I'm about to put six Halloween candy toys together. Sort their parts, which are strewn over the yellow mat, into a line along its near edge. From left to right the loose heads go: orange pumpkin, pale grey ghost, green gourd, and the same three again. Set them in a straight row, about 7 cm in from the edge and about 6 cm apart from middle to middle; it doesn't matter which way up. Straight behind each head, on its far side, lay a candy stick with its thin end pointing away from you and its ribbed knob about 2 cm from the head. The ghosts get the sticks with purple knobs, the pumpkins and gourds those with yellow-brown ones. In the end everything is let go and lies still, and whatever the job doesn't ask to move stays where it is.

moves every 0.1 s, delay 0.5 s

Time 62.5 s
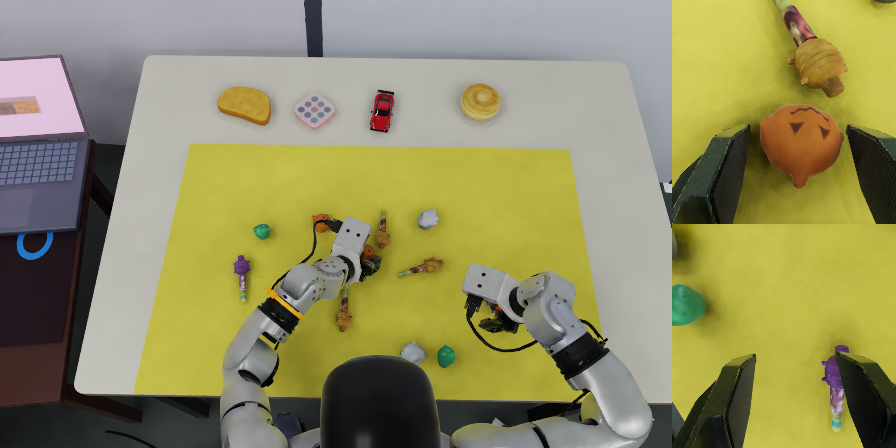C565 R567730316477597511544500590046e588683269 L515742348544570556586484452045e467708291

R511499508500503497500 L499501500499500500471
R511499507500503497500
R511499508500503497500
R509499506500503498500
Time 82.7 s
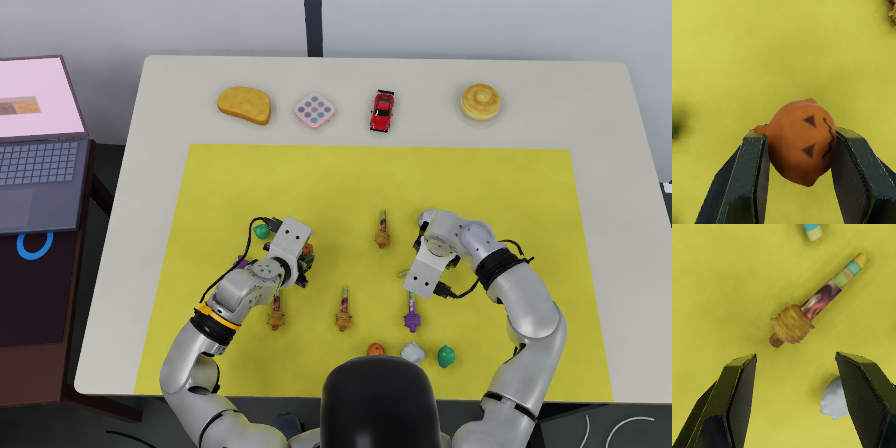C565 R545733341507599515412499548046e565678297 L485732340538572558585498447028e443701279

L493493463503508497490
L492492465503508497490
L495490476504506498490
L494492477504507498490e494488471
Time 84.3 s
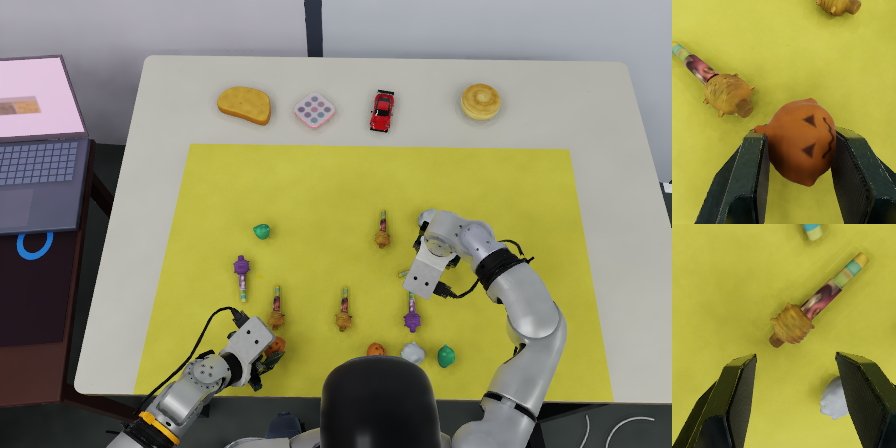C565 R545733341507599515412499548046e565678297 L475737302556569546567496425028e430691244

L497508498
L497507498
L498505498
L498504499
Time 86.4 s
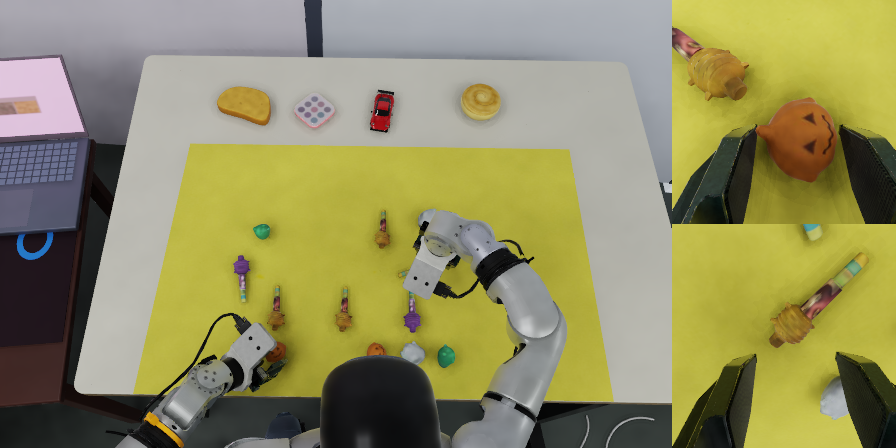C565 R545733341507599515412499548046e564679297 L474742301554570546567497426043e430692243

R501513502500501499500 L496491498498500499500
R502527503 L493482495497499499500
R503530504 L491470499496495498500
R504525504 L491461505498493497500
R503516503 L491466520500490498507
R502511501 L492474531502488500507
R502505500 L493486539501487501507
R501504500 L493498537498486501500
R501503499 L492505537496486500500
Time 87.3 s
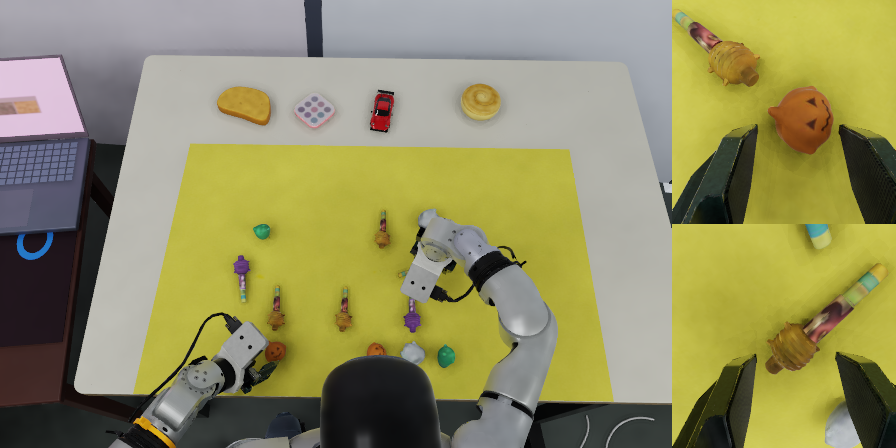C565 R545741342508599515413500549046e563682298 L470734300551573546571494429043e430687243

R501502499 L491507537495486499500
R501502499 L491513527492488499500
R501502499500500499460 L489516525491489500500
R501502499500500499460 L488510531494488501500
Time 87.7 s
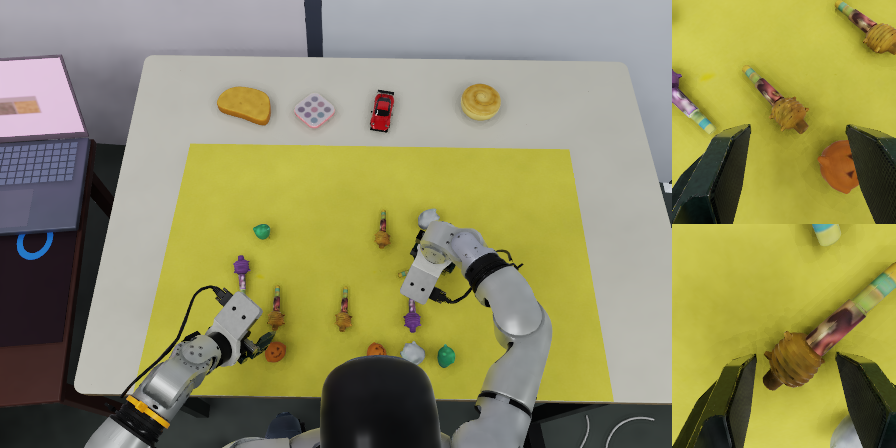C565 R545744342508598515413500549046e562684298 L469726313545571555577500437052e429684251

R500501499500500499469 L489504538496488501500
R500501499500500500474 L487504540496487502500
R500501499499500500474 L487504539496487502500
R500501500499500500474 L487502536496487503500
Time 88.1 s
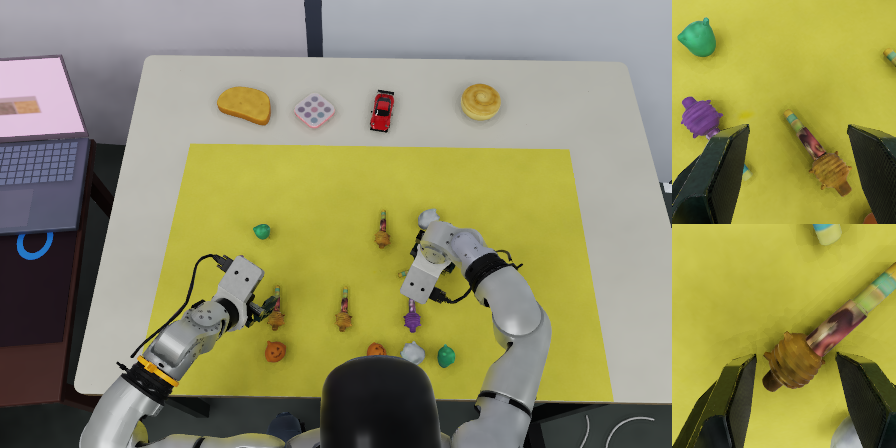C565 R545744342509598515413500549029e562684298 L469727327539572558585495448052e431688264

L489501522498491502500
L491501519498492502500
L494499519498492502500
L495497521498492502500
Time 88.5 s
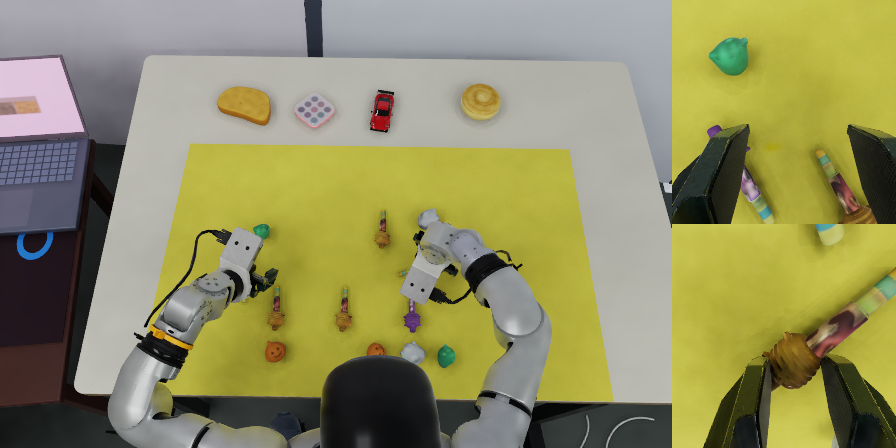C565 R545744342509598515413500549027e562684298 L467728341531574559591493460052e436692275

L494498517499493502500
L494500514499494502500
L496500512500495501500
L497499511500495501500
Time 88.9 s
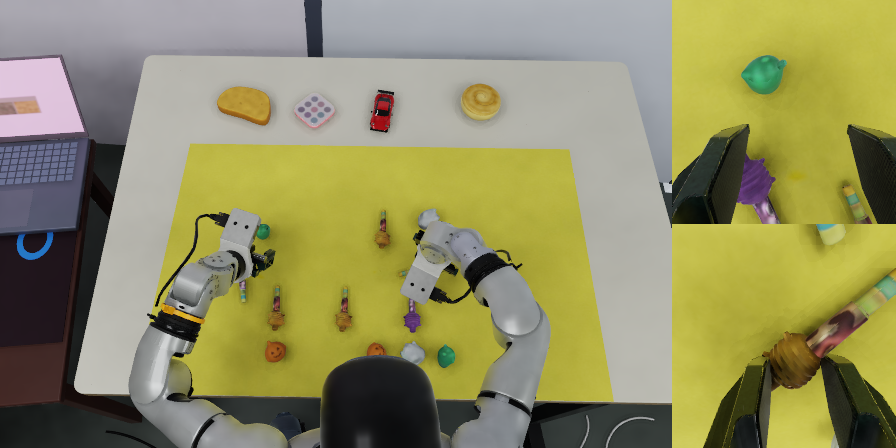C565 R545744342509598515412501548027e561684298 L466729347525577559594494467052e440693281

L498499510500495501500
L500498511501495501500
L499498510501496501500
L499496508
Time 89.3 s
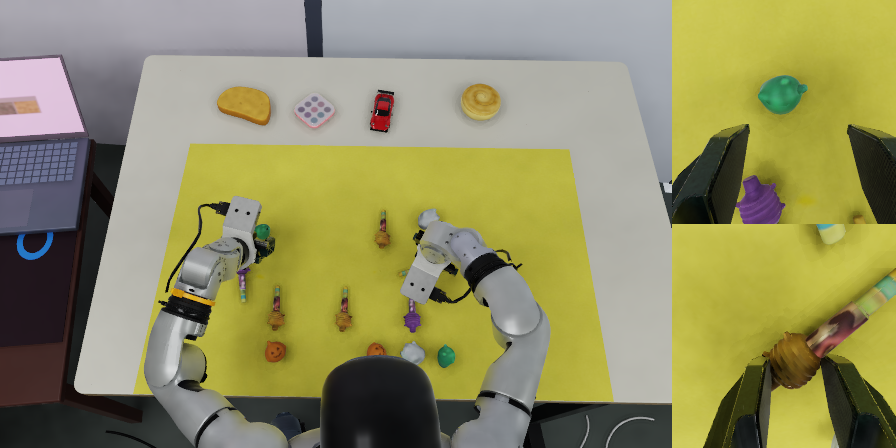C565 R545744342509598515413501548027e561684298 L464731351519580557597494475052e444693286

L499493507
L501492506
L502492505
L503492505
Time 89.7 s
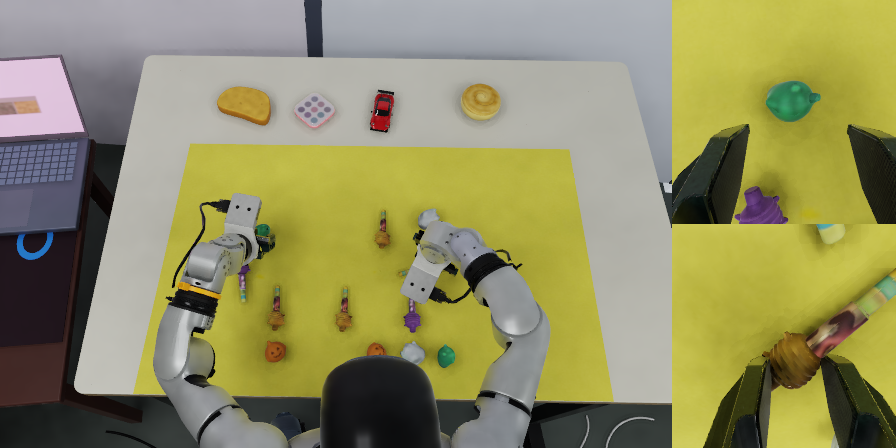C565 R545744343509598515413501548027e561684298 L464733353516581557598495480052e446693287

L503492505
L502494504
L501497502
hold
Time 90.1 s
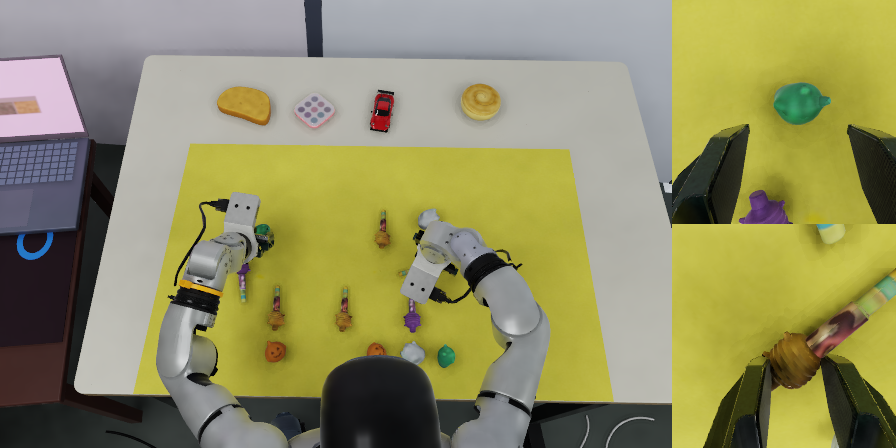C565 R545744343509598515413501548027e561684298 L463733354514581557598496481052e447693288

hold
R500493499500505500490
R500486499499510500490
R499483497498516501490
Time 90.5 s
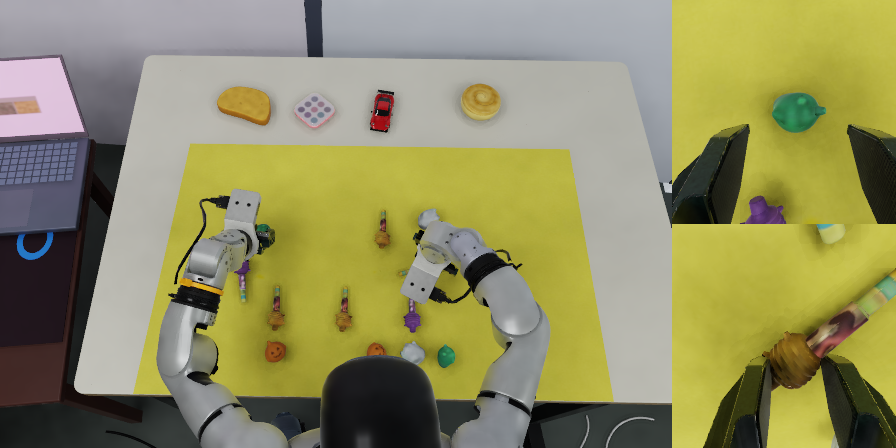C565 R545744343509598515413501548027e562684298 L463732355515580558598496481052e447692288

R497480498499520502490
R497481496500522502490
R497483493500523502490
R497486491500523503490
R497488491500522504490
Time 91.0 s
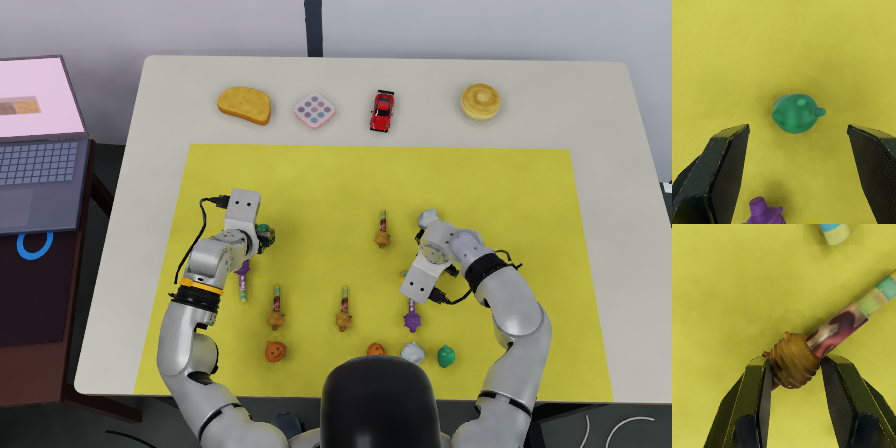C565 R547743341512599511418504557027e562683298 L463732355515580559598496481052e447692288

R497489490501522504490
R498490489500522503490
R498492488500522503490
R498493489499523503490
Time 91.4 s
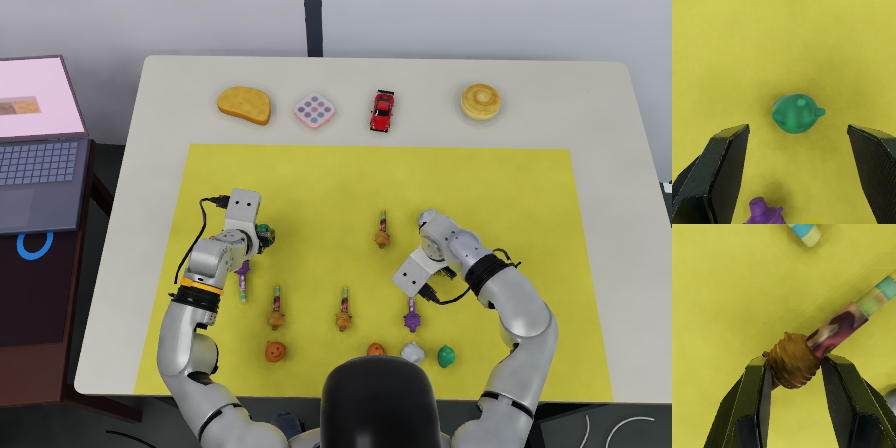C565 R547739338514599505436505577027e564681297 L463731355515580559598496481052e447692288

R499494488499523503490e503491498
R499495488498523503490e502490498
R500496487498522503490
R500497487498522502490
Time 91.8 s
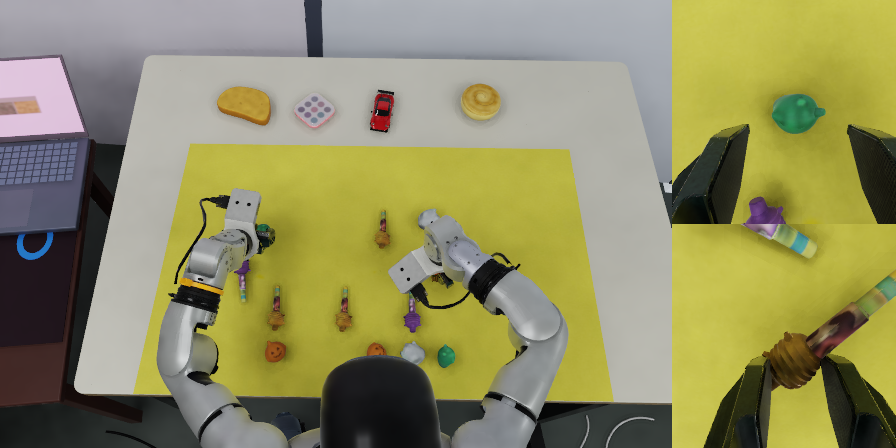C565 R548737333513599500459505591027e566680296 L464731355515580559598496481052e447692288

R500496488499522502490
R499496489499523502490
R500496489499523503490
R500497489500523503490
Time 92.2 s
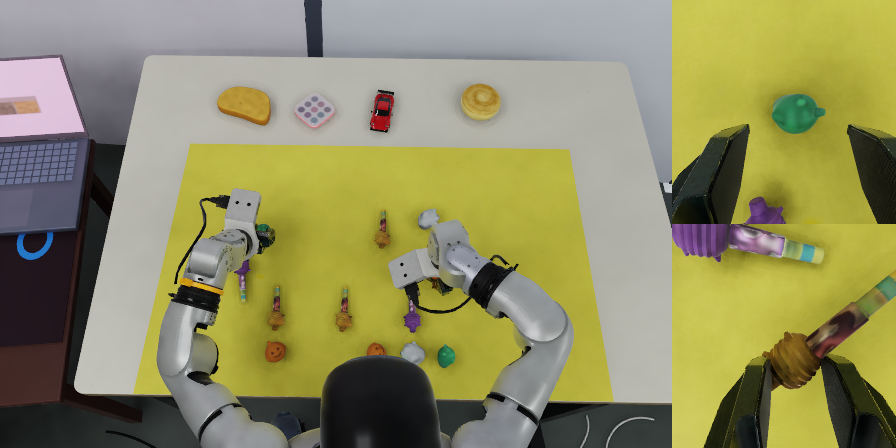C565 R548736327510599492488509599027e567679295 L464731355515580559598496481052e447692288

R500497489501522503490
R499498489501522503490
R499498489501522504490
R499499489500522505490
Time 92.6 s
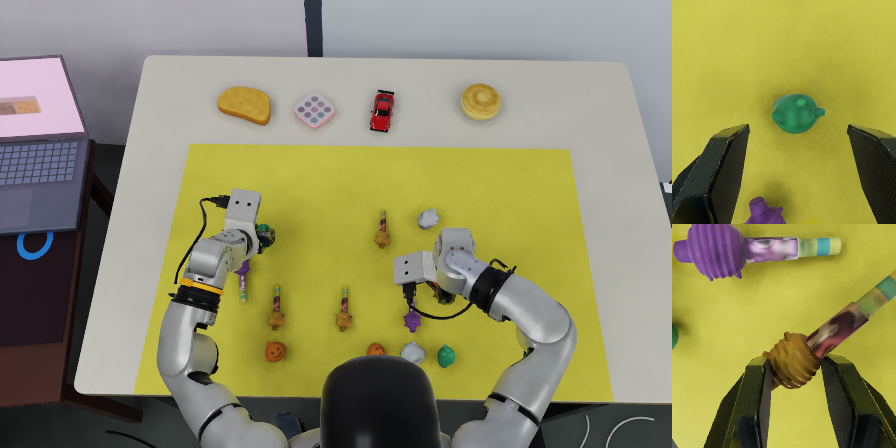C565 R549736322506599487516512598027e569679294 L464731355515580559598496481052e447692288

R499499490500522505490
R498500491501521505490
R499502494501521504490
R499502497501519503490e504496497
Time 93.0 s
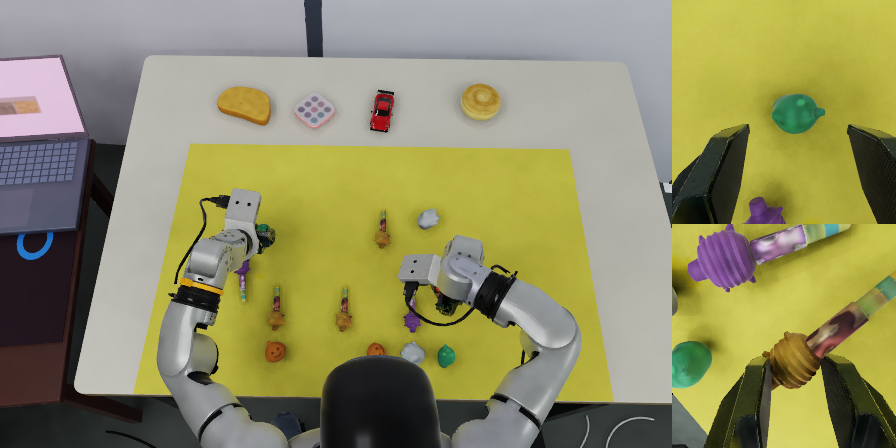C565 R550738317500599485541514590027e571682293 L464731355515580559598496481052e447692288

R498500498500514503490
R496501498500509502490
R497503500500506501490
R498504500500505500490
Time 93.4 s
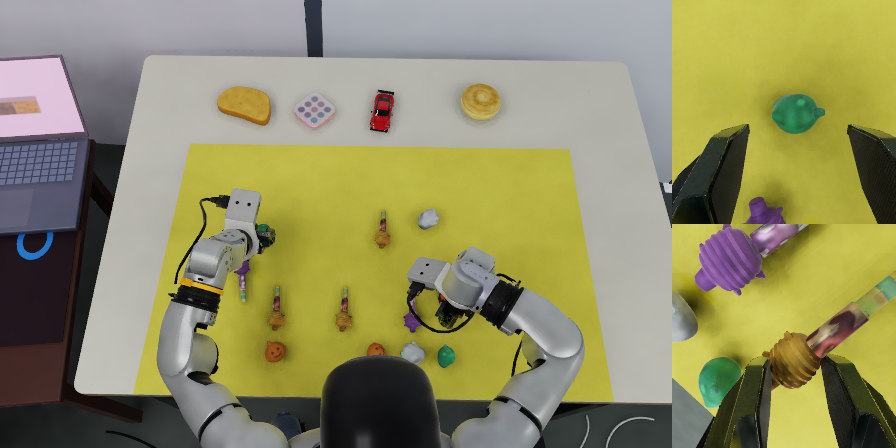C565 R550740313493599485560516579027e573684291 L464731355515580559598496481052e447692288

R498504501500503500490
R498502502
R499501502
hold
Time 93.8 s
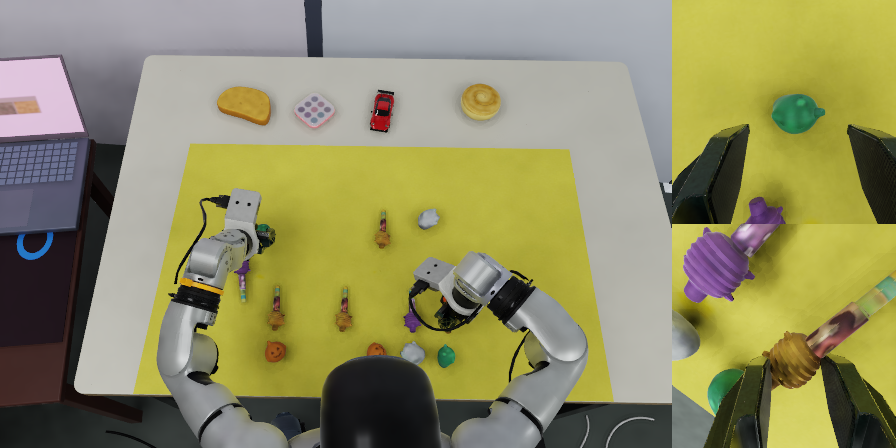C565 R550741312491598485570517569027e574684291 L464731355515580559598496481052e447692288

R499500502e500490501
R499500502e500488501
R498499501501500501516
R499500500500500501516
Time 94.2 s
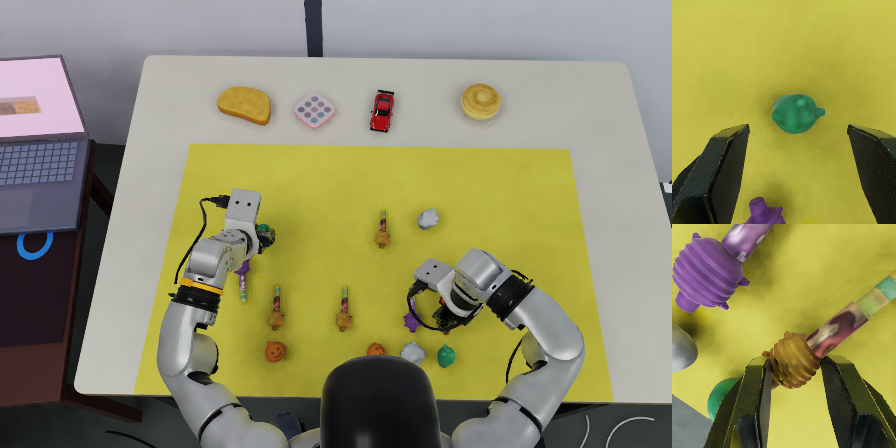C565 R550743312491598484572518567027e573684291 L464731355515580559598496481052e447692288

R500499502501500500513
R501499502
R501499502
hold
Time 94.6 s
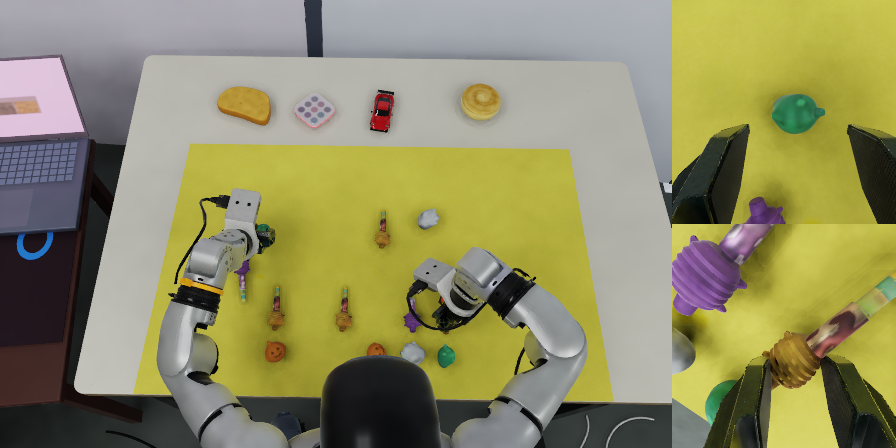C565 R550743312490598484572518567034e573683291 L464731355515580559598496481052e447692288

hold
hold
hold
hold
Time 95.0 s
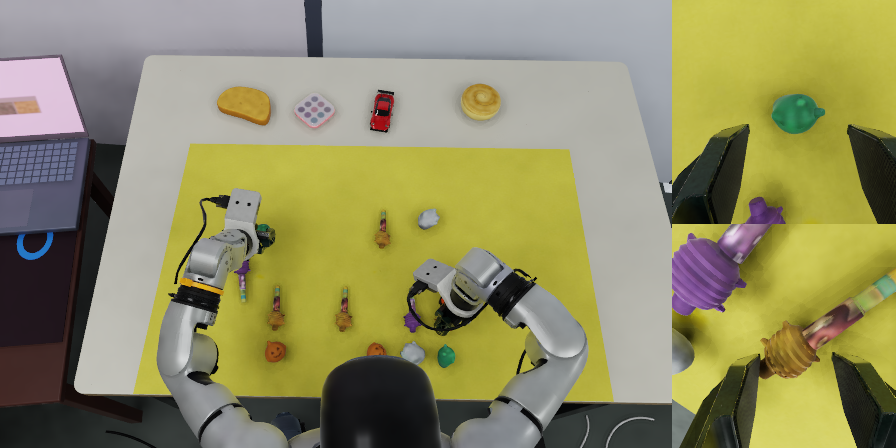C565 R550743312491598485572517567041e573683291 L464731355515580559598496481052e447692288

hold
R500488503502502502500 L502513506499498501500
R500476505505504505500 L504525513499496502500
R491473515509506508500 L500528514500496503500
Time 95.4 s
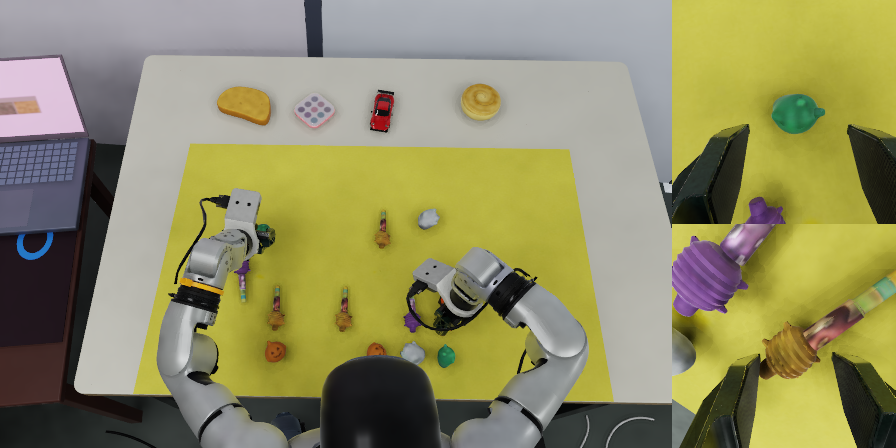C565 R550743312491598485572517568041e574682291 L464731355515580559598496481052e448693289

R481478524512506510500 L494524511500496504500
R482486521509505508500e498491501 L494514506500498503500
R482490525511506508500e497492502 L496510503
R479495529512507509500 L496506502
R484500523509506507500 L498505501
R481499526511506507505 L498503501
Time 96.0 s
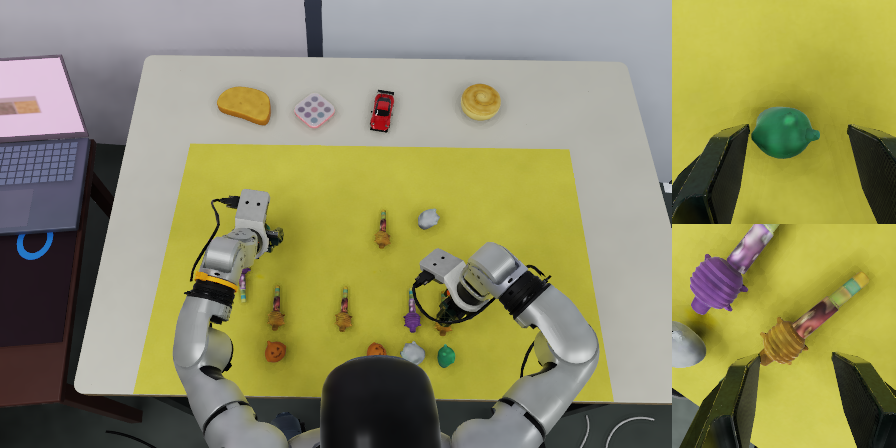C565 R548736317483598495575516564041e575679290 L466739359512580558599496484052e452695291

R479498530514508507505 L498502501
R482498523510506506500 L498502500
R483497524511508505500 L498501500
R481498529514510504500
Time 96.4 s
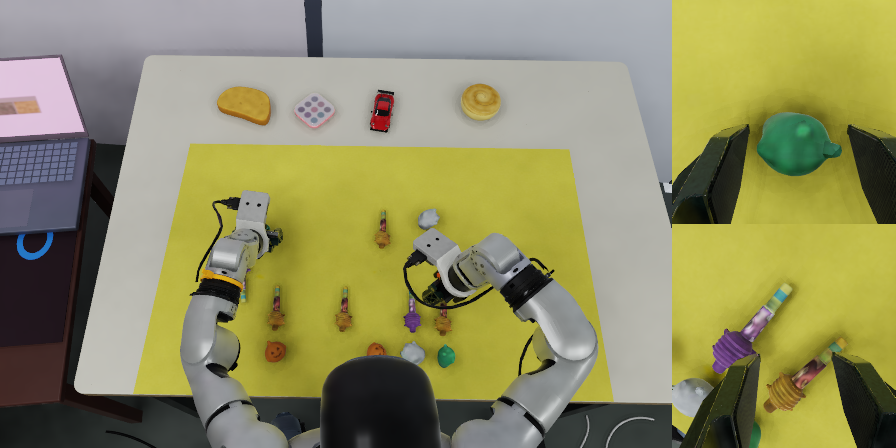C565 R541733327474596511578514561042e574678291 L465742360511580558599497485052e454695292

R478498531515512504500 L499501500500500501460
R481497529513512503500e487522507 L500501500500500501460
R485496524510511502500e487521506 L500500500501500500461
R489495520509509501500 L500500500500500500472
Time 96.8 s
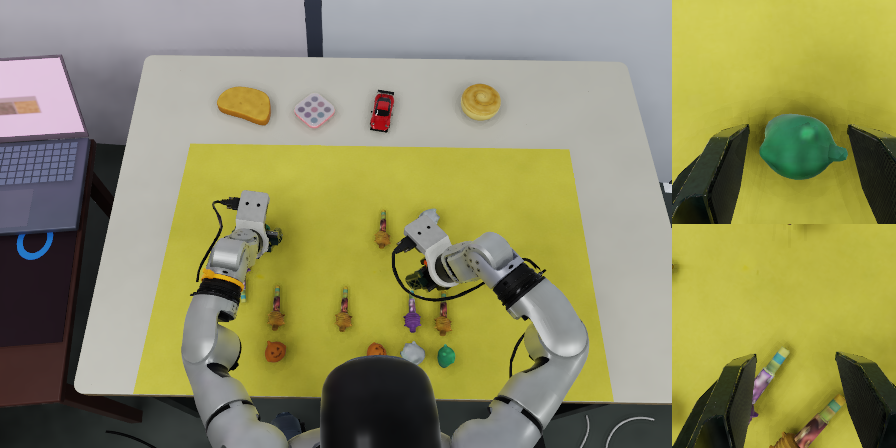C565 R536733334471593524582510557045e572681292 L465742360511581558599497485052e454695292

R495494519508507500500 L500500500500500500472
R494497514506505501500 L498501499500499500472
R495499511505504501500
R495499510505504501500e492513502
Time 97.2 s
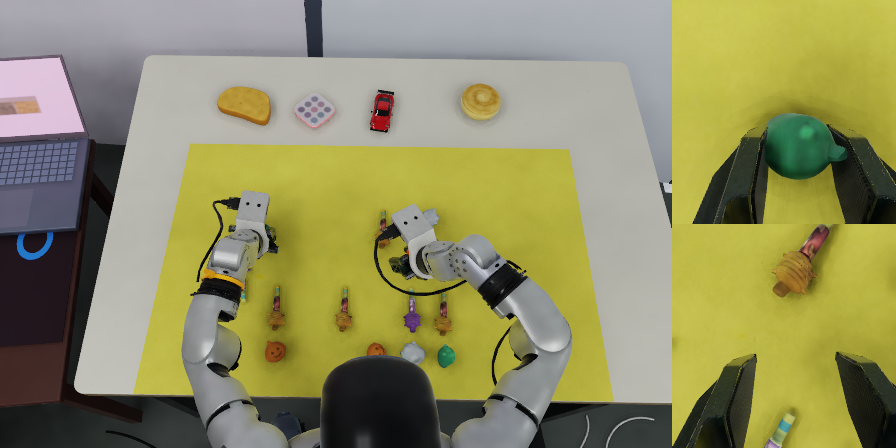C565 R528734344473587542589505546045e568686295 L465742360511580558599498484029e454696292

R495499509504503501500e491514501
R496498509504503500500
R498496510504503499500
R498498506503502500500
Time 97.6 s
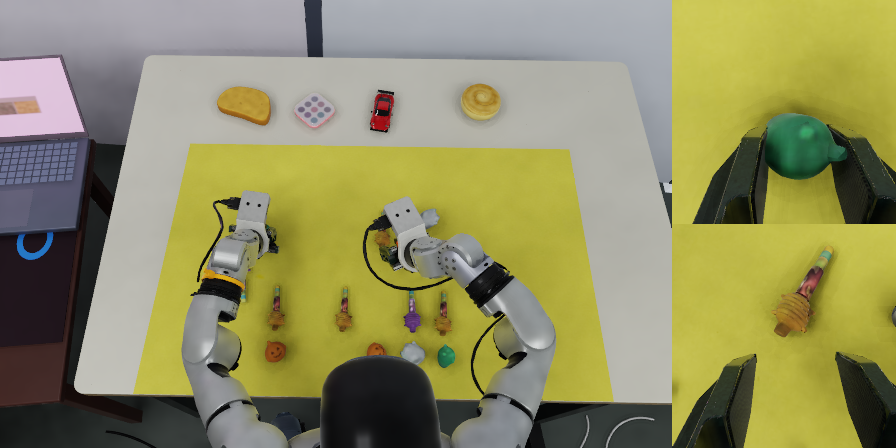C565 R526733348476583550591502541045e565690296 L465742360511580559599498484029e454696292

R498498503
R498498502
R498498501
R498499500
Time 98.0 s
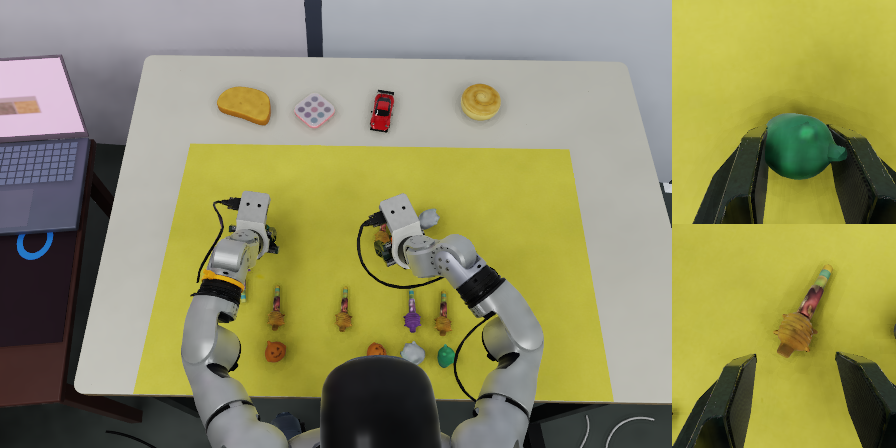C565 R524733351477582553592501538045e563693296 L465742360510580559599498485029e454696292

R498499500
R498499500
hold
hold
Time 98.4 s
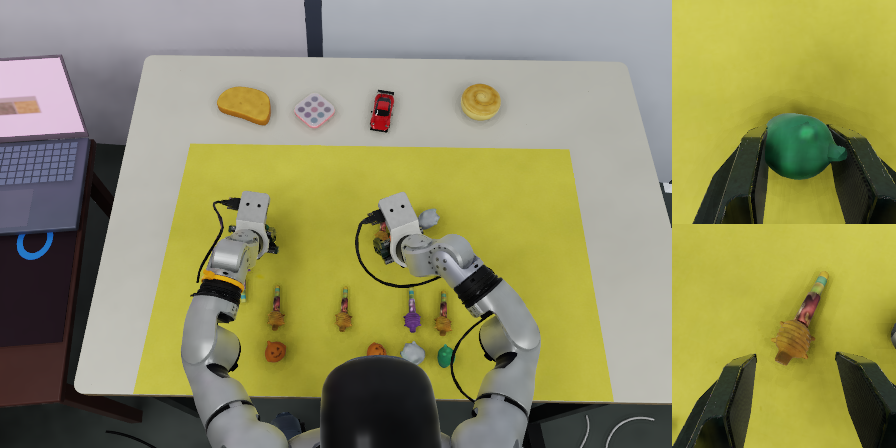C565 R524733352478581554593501537045e562693296 L465742360510580559599499485029e454696292

hold
L502489498500502500490
L503478495499505500490
L512476484499508500490
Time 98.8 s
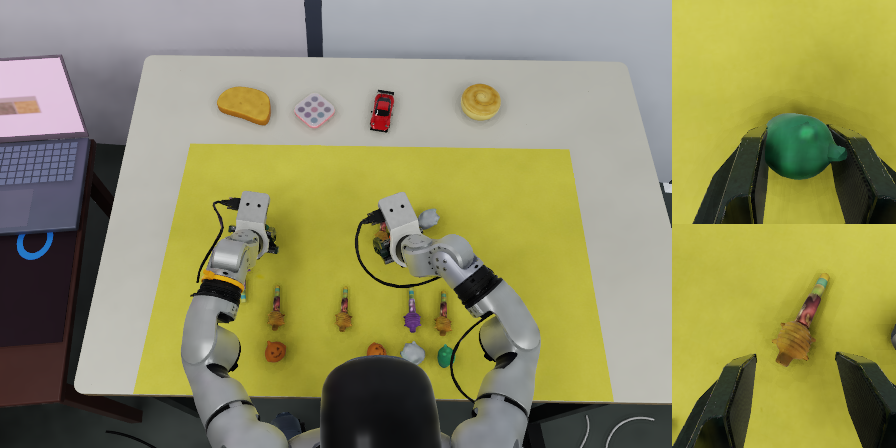C565 R524733352477581555593501537045e562693296 L465742360510580559599499485029e454696292

L521479475500511499490
L528487468500513499490
L529490466501513499490
L525492473501511498490
L524493473501510498490
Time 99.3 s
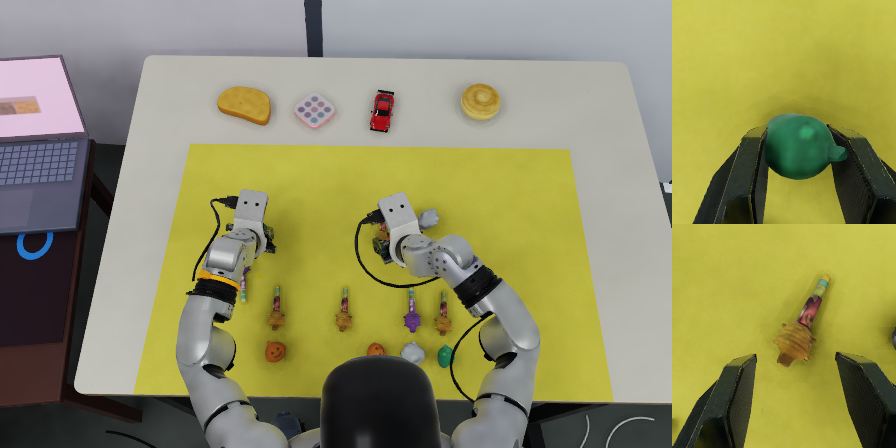C565 R524733352477581555593501537045e562693296 L466737356512581557598499480029e450695290

L524495471501510498490
L525496468501511498490
L525495468503512498490
L525495467503513498490
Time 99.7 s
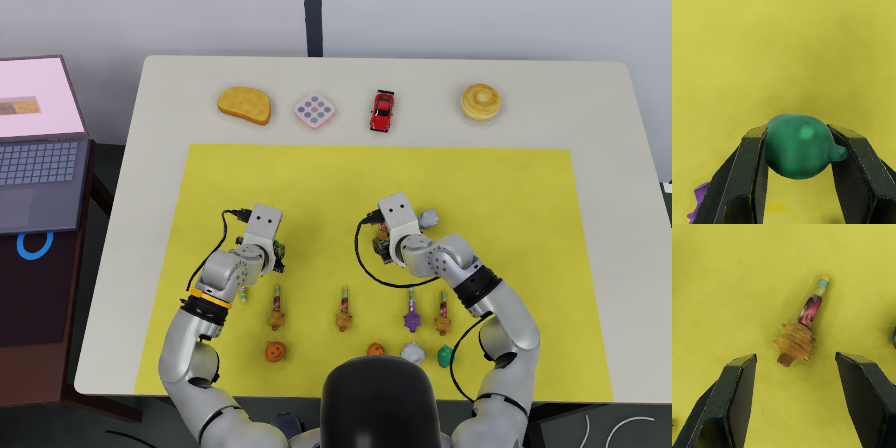C565 R524733352477581555593501537045e562693296 L473735346520581555595499468029e446697285

L525496467503513498490
L525496466503513497490
L524497465504513497490
L524497466504512497490
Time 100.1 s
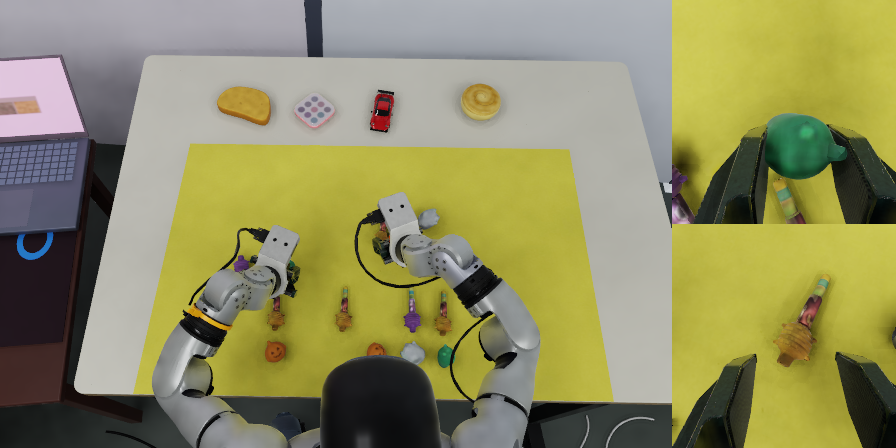C565 R524733352477581555593501537045e562693296 L482735334528581552589498454029e443701280

L525497467503512496490
L525498466502512496490
L525500465501512496490
L523505468499510498490
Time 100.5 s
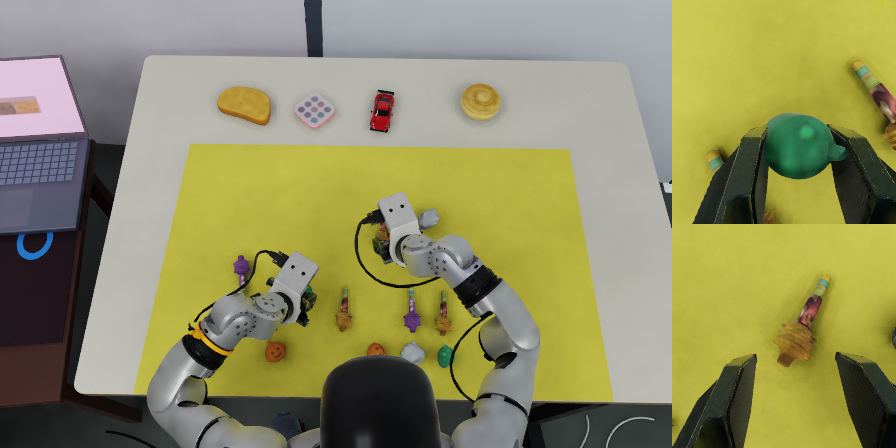C565 R524733352477581555593501537045e562693296 L489735323537579549582498442029e442703277

L519508473498507500490
L515510477497505501490
L512509480496504501490
L510508483496504501490
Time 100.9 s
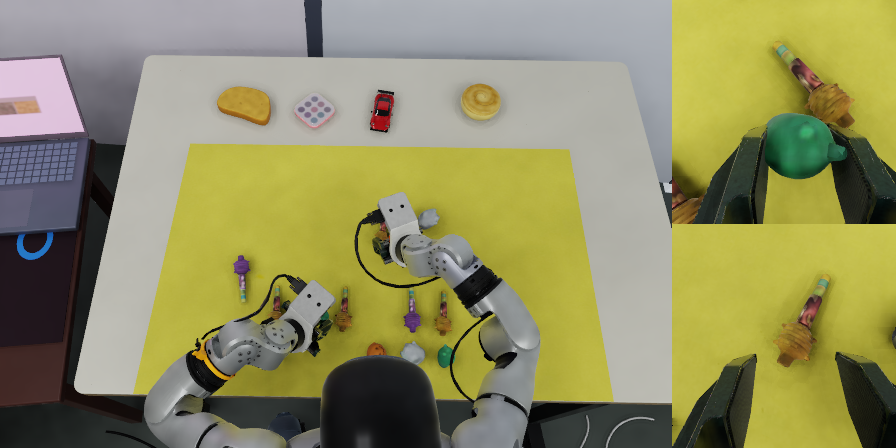C565 R524733352477581555593501537045e562693296 L498734310547575546571499430029e441706273

L507509488497503501490
L505510492
L503510496498500501490
L502510497e502502499
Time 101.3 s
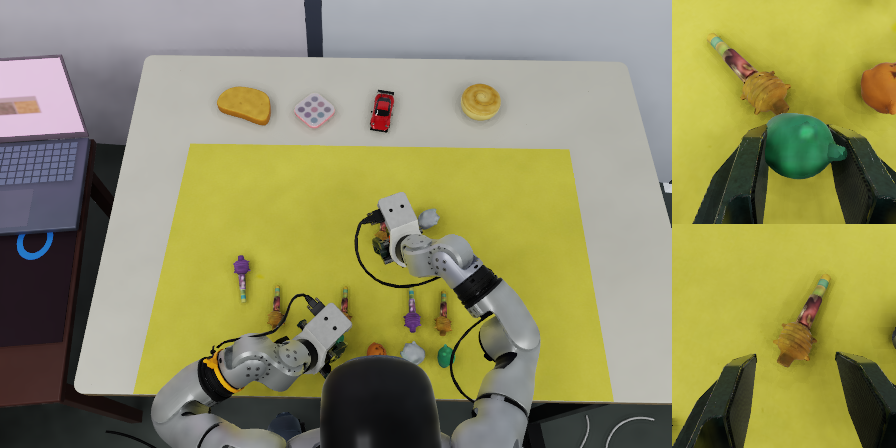C565 R524733352477581555593501537045e562693296 L503736304548577542567499426029e443709273

L502509497
L501507498499499501490
L502505498
L502504498
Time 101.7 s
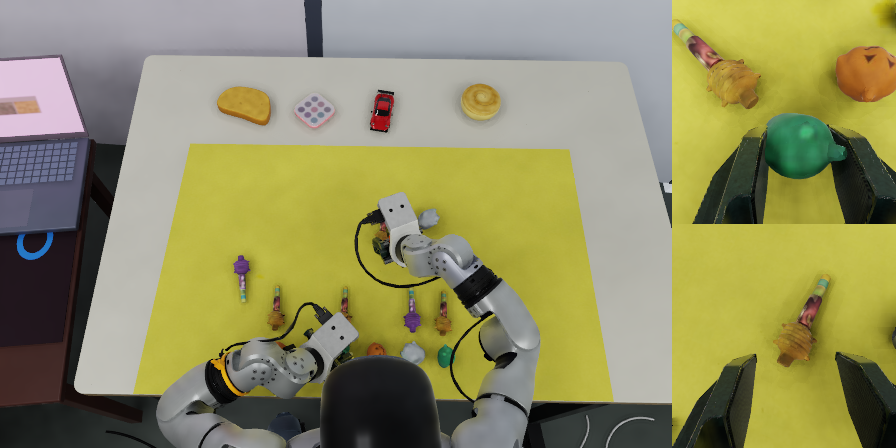C565 R524733352477581555593501537045e562693296 L504739301548578539565498424029e444710273

L502503499
L502503499
L502503499
L502503498
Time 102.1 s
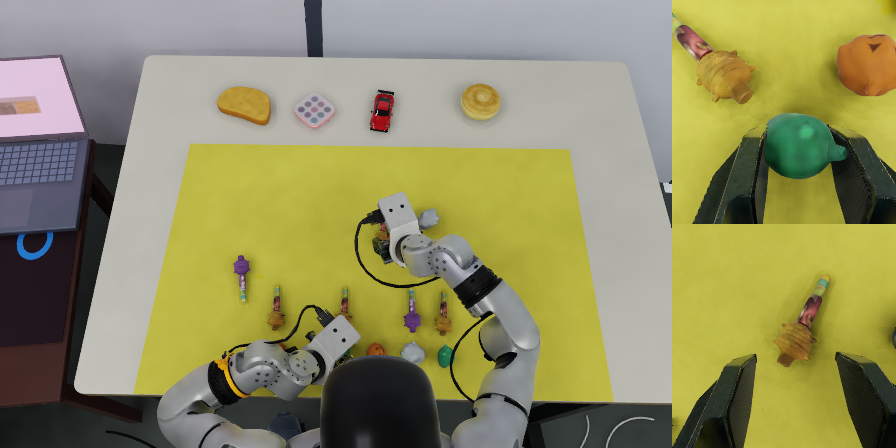C565 R524733352477581555593501537045e562693296 L504741301547579539566499425029e444710273

L502503498
L502503497
L502503497
L501502498499500500518
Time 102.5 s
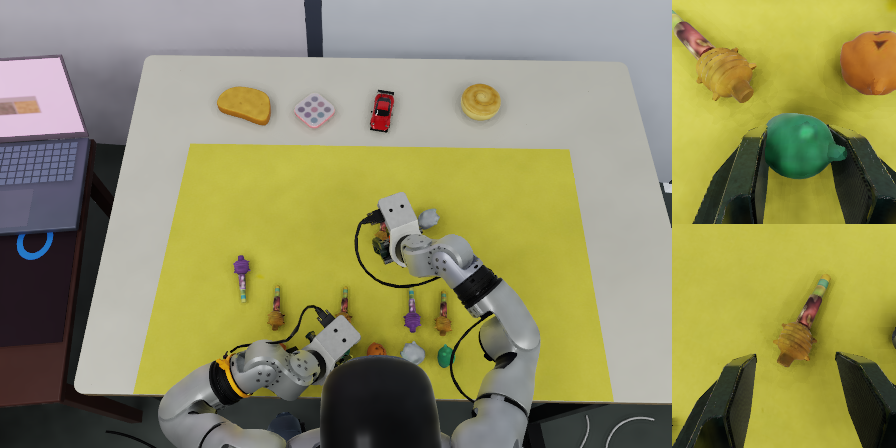C565 R524733352477581555593501537045e562693296 L504741301546579540566499425029e445711273

L501501500500500500518
L501501500500500500515
hold
hold
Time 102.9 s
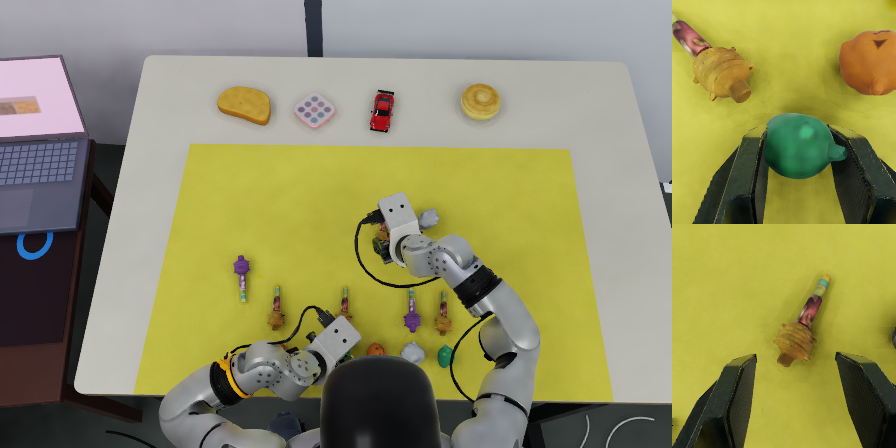C565 R524733352477581555593501537045e562693296 L504742301546580539566498425029e445711273

hold
hold
hold
hold
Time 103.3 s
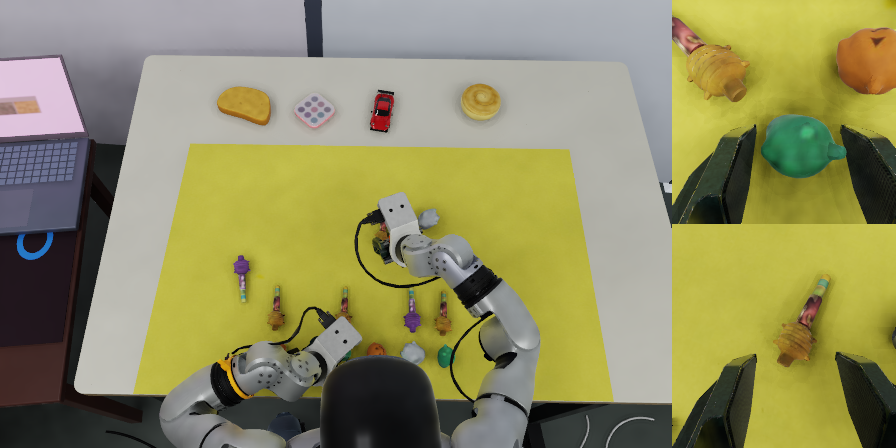C565 R524733352477581555593501537045e562693296 L505742301547579539566498425045e444711273

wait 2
R498514506 L497488497499500497500
R496527513500502499500 L494476494499501494500
R500524512500503498500 L496478494499501494500
R505519510500503498500 L491476499499500493500
R504517508 L484472504498498493500
R502514506 L484476505499498495500
R503509504 L484483511500495496500e485477492
R503506502 L478490518500492499500e487478491
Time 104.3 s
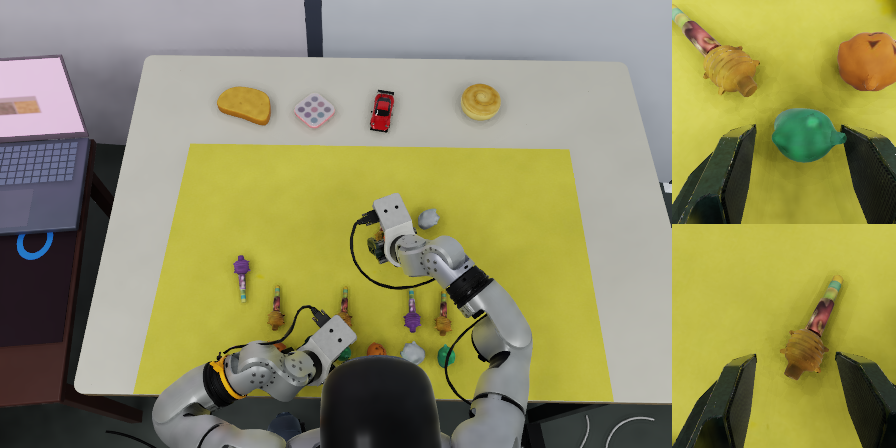C565 R521739354477581554593502537045e559695297 L502737300549578540566496425045e441708272

R502505501 L473492523501490501500
R502504501 L474493527499489502500
R502503500 L470496530497488503500
R502502500 L470498529495489504500
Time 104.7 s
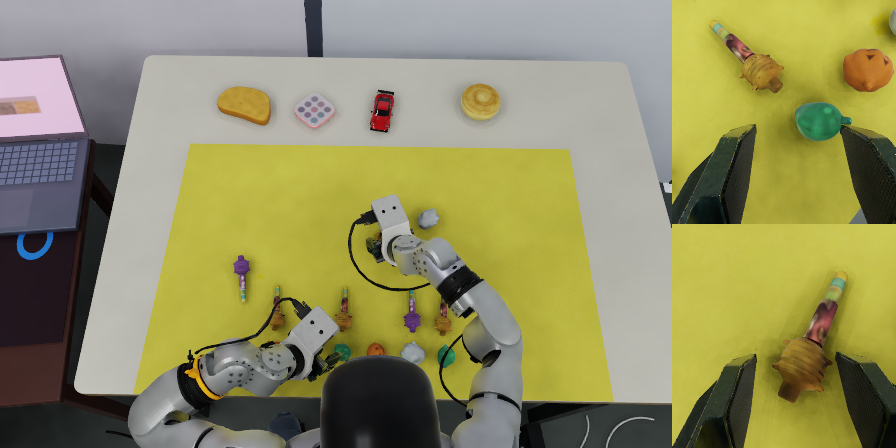C565 R522743356478581555594501535045e556696297 L497730302553576539568491427045e436701269

R501502500 L468500527492489504500
R501502500 L467499528490489504500
R502501500 L471501521491490504500
R501501500500500499460 L470502521490488504500
